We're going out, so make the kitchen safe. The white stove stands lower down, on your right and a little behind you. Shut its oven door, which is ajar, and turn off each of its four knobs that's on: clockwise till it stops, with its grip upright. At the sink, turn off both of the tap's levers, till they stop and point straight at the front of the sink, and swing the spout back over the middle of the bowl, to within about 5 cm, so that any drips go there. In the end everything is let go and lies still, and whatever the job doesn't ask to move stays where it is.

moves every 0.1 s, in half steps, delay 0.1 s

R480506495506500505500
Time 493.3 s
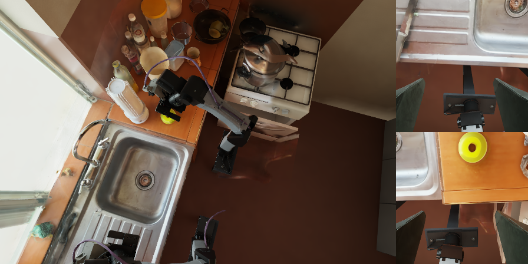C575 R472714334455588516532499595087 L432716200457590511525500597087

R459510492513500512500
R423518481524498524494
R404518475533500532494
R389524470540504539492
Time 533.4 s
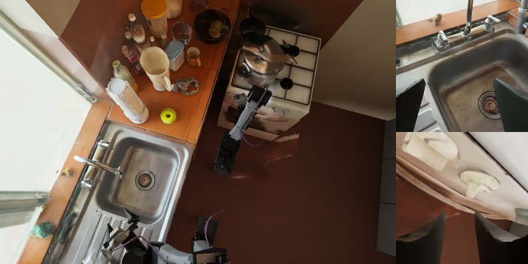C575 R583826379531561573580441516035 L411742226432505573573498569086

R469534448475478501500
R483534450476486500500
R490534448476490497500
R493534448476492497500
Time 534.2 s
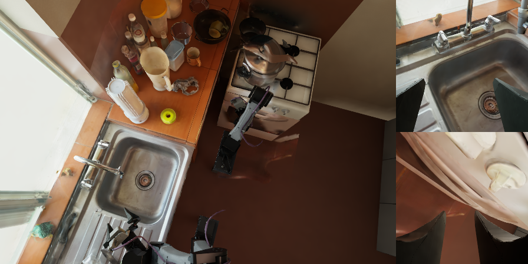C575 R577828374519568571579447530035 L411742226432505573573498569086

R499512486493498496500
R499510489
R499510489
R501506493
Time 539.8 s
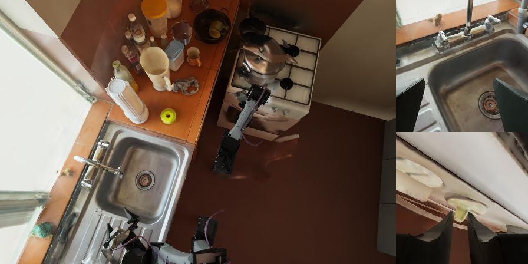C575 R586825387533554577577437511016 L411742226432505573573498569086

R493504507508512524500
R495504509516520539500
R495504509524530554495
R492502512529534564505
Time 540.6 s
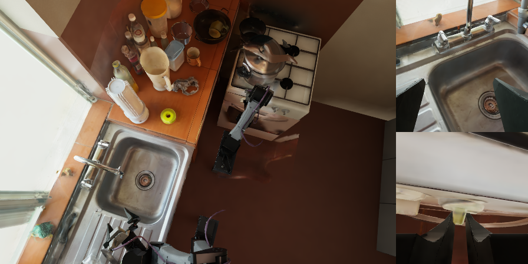C575 R586826387534553578593467482012 L411742226432505573573498569086

R494494513527530557500
R495492512524526551500
R496492510522522544500
R496490510522520541500
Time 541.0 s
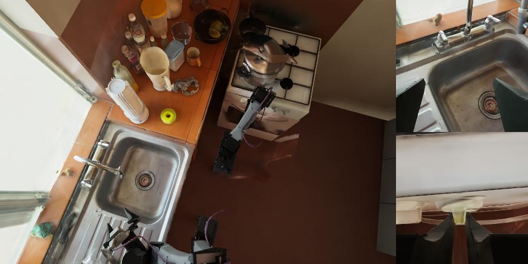C575 R586827387534552578593496463012 L411742226432505573573498569086

R496490510516514530500
R496492510512508519500
R496492510509504514500
R496492510508502512500
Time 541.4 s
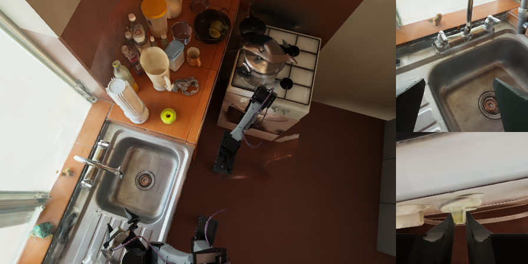C575 R586827387533552579589509456013 L411742226432505573573498569086

R496492510509502511500
R496492510509502511500
R496492510508502510500
R496492510506500508500
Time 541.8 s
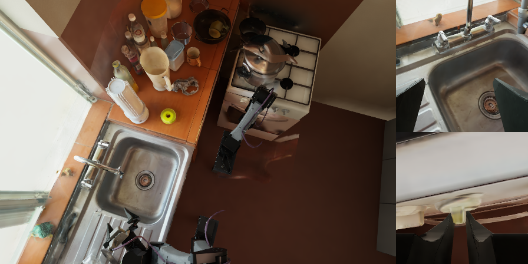C575 R586827387533552579589511455014 L411742226432505573573498569086

R498492509506500505500
R498492509504498504500
R498492509
R498492509
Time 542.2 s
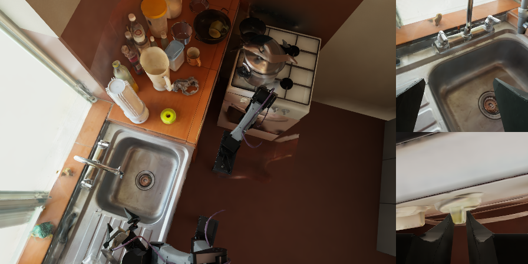C575 R586827387533552579588514454014 L411742226432505573573498569086

R498492509
R498492509
R499492507
R500492503503498497514
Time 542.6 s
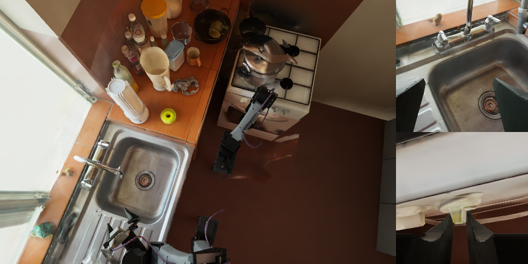C575 R586827387533552579588515454015 L411742226432505573573498569086

R500492500501496496508
R498494493498494490518
R503494484493494483512
R497486459487496485505
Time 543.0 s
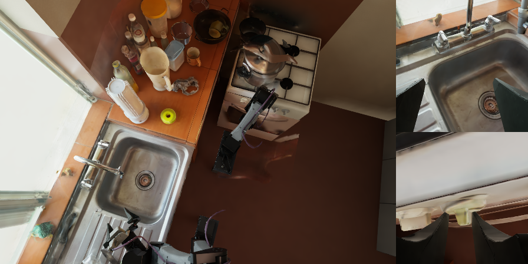C575 R584825389529550581587521456032 L411742226432505573573498569086

R492484428478498486500
R483488423467486470500
R477500430461472454500
R479510446451454426500
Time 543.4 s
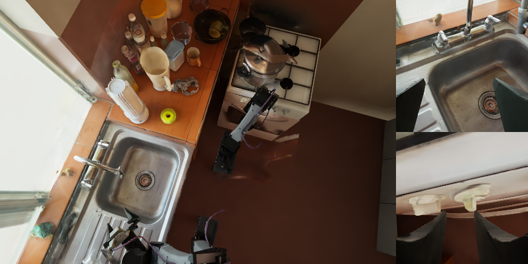C575 R582820384527552581589518458034 L411742226432505573573498569086

R477518457444440409500
R478518464439432394500
R487518464439428386500
R492516464440428381500
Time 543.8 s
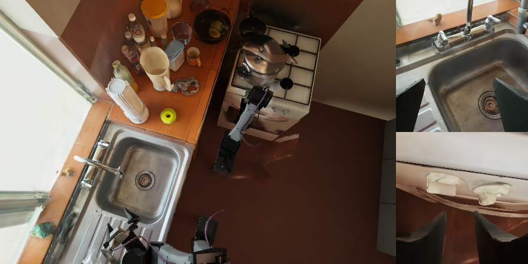C575 R574821384520557580598483488034 L411742226432505573573498569086

R497514465440428378500
R497516465441426377500
R495520463441426377500
R498526460445432385500
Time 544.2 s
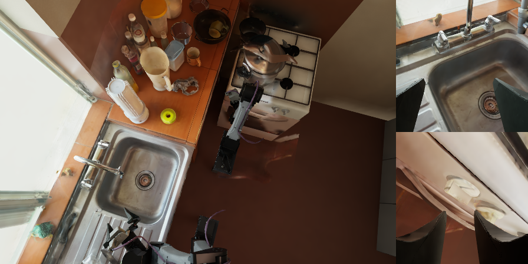C575 R569820386519559578580444523034 L411742226432505573573498569086

R501524460446436392500
R508518461456450409500
R510514466462460423500
R515514465469476442500
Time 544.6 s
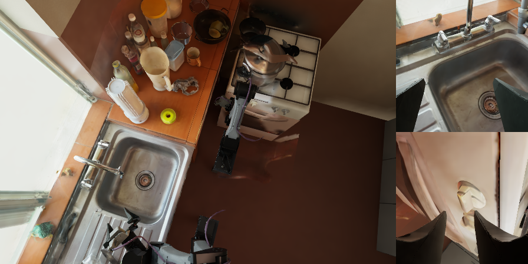C575 R565822387520562576534423554034 L411742226432505573573498569086

R517514464472486456500
R519514464477494466500
R517514464479496470500
R515516462479498473500
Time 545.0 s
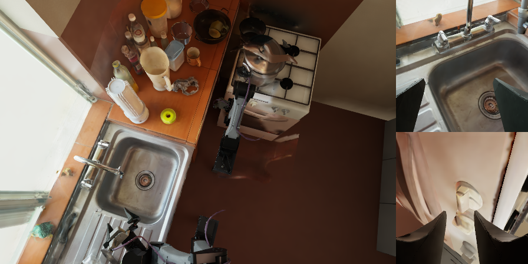C575 R565821387521562575522422559034 L411742226432505573573498569086

R515516462479498473500
R514514464482498475500
R513510471485498481500
R510504480489498485500
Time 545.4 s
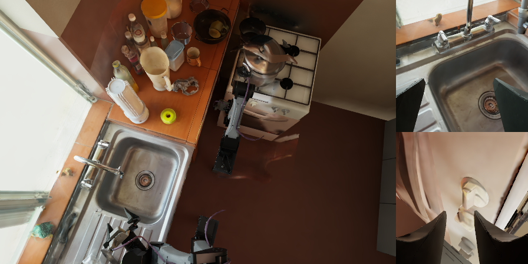C575 R566823385525565572516424563034 L411742226432505573573498569086

R507498490495498490500
R503500494
hold
hold
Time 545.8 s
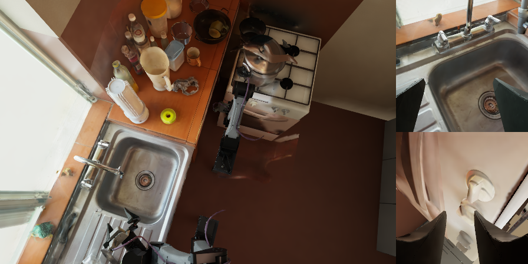C575 R567823383528566570511425566034 L411742226432505573573498569086

hold
hold
hold
hold
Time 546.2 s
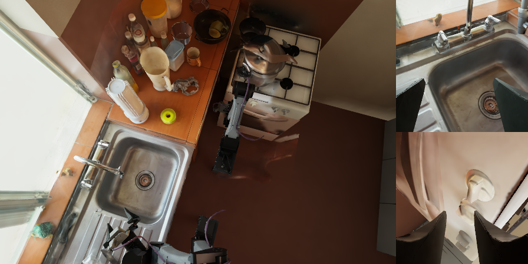C575 R567823383528565570511425565034 L411742226432505573573498569086

hold
R502502513504504504500
R506504527509506505500
R508504536512510508500
R509504546516512509500
R507502534512510508500
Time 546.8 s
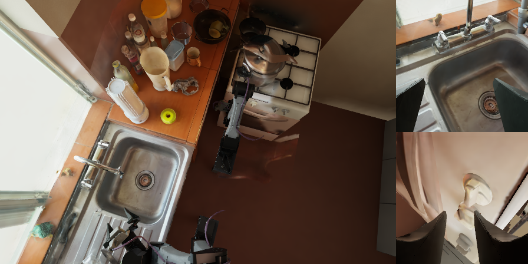C575 R568824385528564571513424564034 L411742226432505573573498569086

R505504515507508507500
R505502507504504504500
R505500507
R505498510
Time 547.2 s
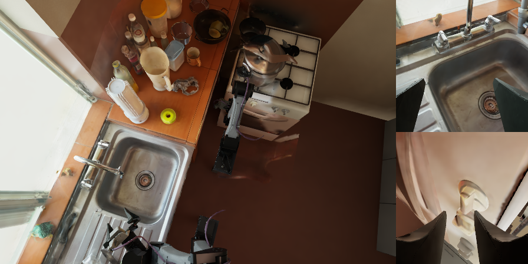C575 R568825388528562573517422560034 L411742226432505573573498569086

R505496510
R505496510
R505498507
R504498504
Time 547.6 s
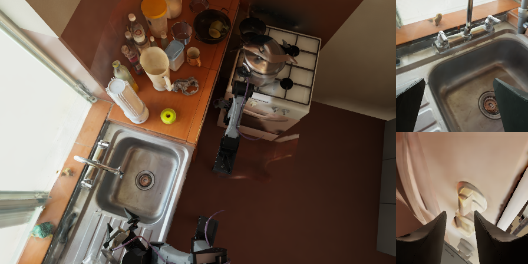C575 R568824389529562573517421559034 L411742226432505573573498569086

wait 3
R501502501
R502506504
R502508504501500499493
R501512501500500500493
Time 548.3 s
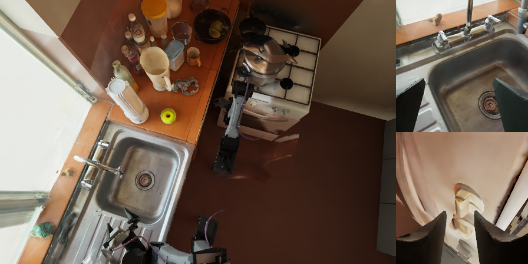C575 R568824390529561574517421558033 L411742226432505573573498569086

R501512501500500500493
R502510504
R503508506499500499493
R503508508499500499494
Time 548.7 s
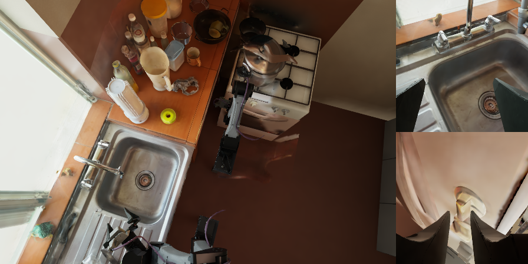C575 R568825390529560575517420558025 L411742226432505573573498569086

R506510511499500499491
R506512514497500500494
R506512514500506506495
R505512515505510512500
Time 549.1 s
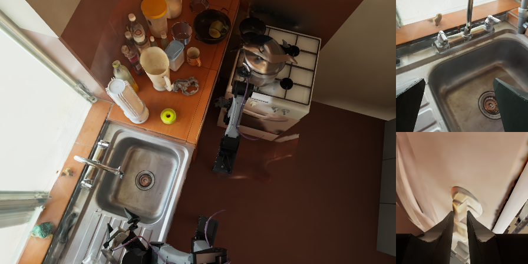C575 R569824391529559575516419557016 L411742226432505573573498569086

R505510515511522529500
R505510515518534543500
R505510515524542557500
R504510517527548562500
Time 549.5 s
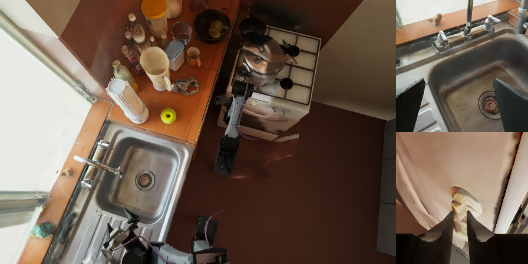C575 R569824391530558575529419551016 L411742226432505573573498569086

R504510517530550568500
R504508517532550569500
R502508518532550572505
R501508517532548572500
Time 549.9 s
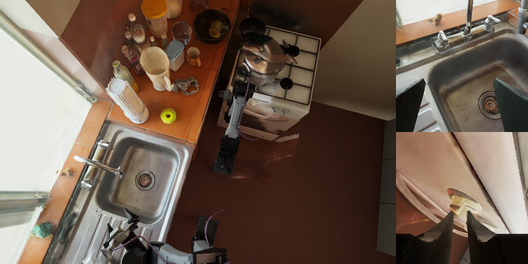C575 R570824392533557575561426529016 L411742226432505573573498569086

R495508517532544572500
R494506516532544572500
R492504517532542572504
R492500517533542571500
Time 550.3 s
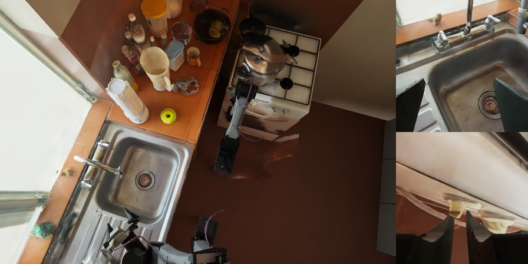C575 R571825392534556575583444504014 L411742226432505573573498569087

R492498517533538568490
R492498517532536566504
R494496516528532558500
R494494516525528553500
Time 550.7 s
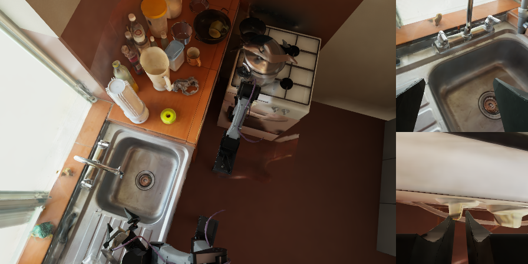C575 R571826392533556576594476476012 L411742226432505573573498569087

R495492514524526546506
R495492512523524543500
R495492512520524540500
R496492510520522537500
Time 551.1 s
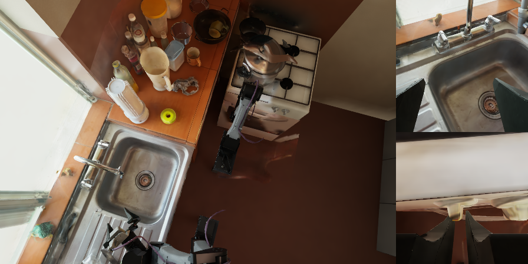C575 R571826392532556577593497463013 L411742226432505573573498569087

R496490510517514526500
R496492510514508518500
R496492510511506512500
R496492510509504511500
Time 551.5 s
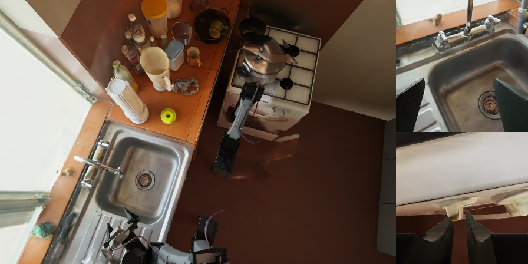C575 R571826392532555577589509456014 L411742226432505573573498569087

R496492510509504511500
R496492510509504511500
R496492510508502510500
R496492510508502510500
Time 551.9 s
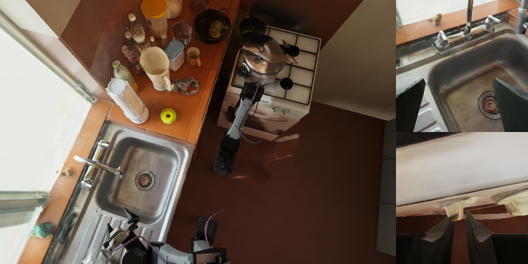C575 R571826392532555577589510455014 L411742226432505573573498569087

R495490506507502507514
R494490503506500505509
R493490496501494499518
R493490493500492492512
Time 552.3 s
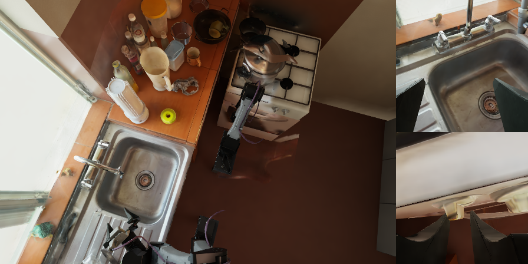C575 R570826392532555577587516453026 L411742226432505573573498569087

R488482468491492492505
R484478437483494492500
R502448421485492489507
R527422417491490483508
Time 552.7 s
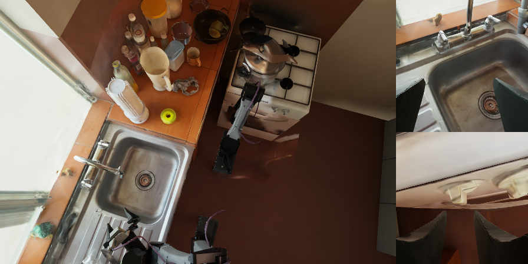C575 R568823387530557577587517453035 L411742226432505573573498569087

R555400412496486478519
R562390410497480473514
R562384413500474470522
R558378418504468469515
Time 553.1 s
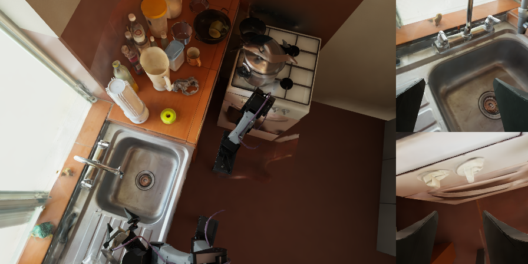C575 R578807372534557575585516450058 L411742226432505573573498569087

R553382427505464467520
R548386432507464466512
R535408456505464467513
R536418476505466464506
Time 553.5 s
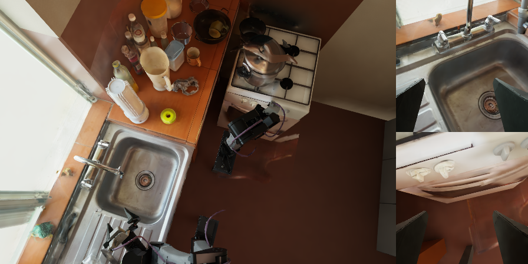C575 R588790357534553578587513453082 L411742226432505573573498569087

R518450492503470470500
R507472501499476475500
R499488504496482480500
R501490501496486483500
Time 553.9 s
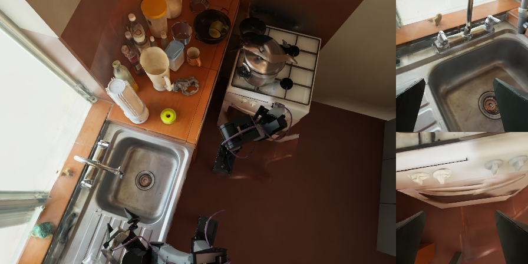C575 R591783354530548582592509461086 L411742226432505573573498569087

R504490501496490483500
R506492500495490485500
R506494500496492486500
R506496500497494489500
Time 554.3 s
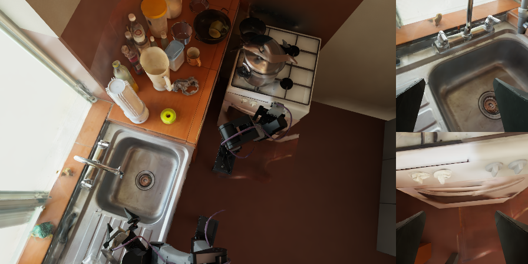C575 R591782355529547583593506464086 L411742226432505573573498569087

R503498500498496493500
hold
hold
hold
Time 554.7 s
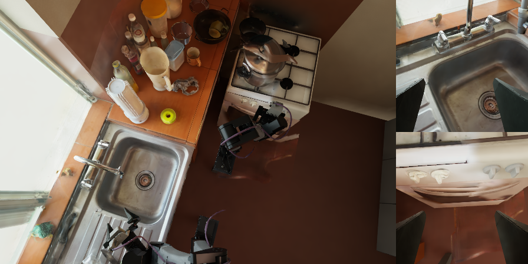C575 R592782355529547583594501466086 L411742226432505573573498569087

hold
hold
hold
hold
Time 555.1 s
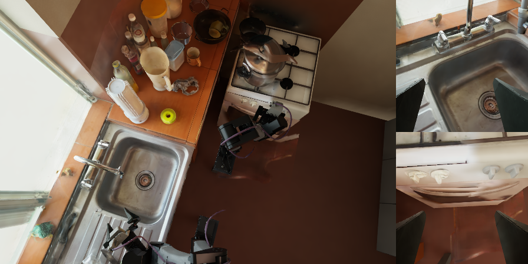C575 R592782355529547583594501466086 L411742226432505573573498569087

hold
hold
hold
hold
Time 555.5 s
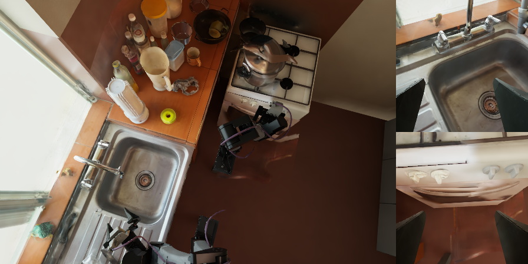C575 R592782355529547583594501466086 L411742226432505573573498569087

hold
hold
hold
hold
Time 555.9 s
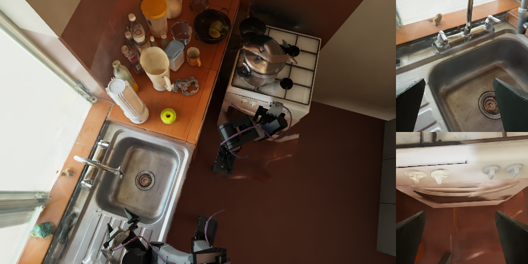C575 R592782355529547583594501466086 L411742226432505573573498569087

done
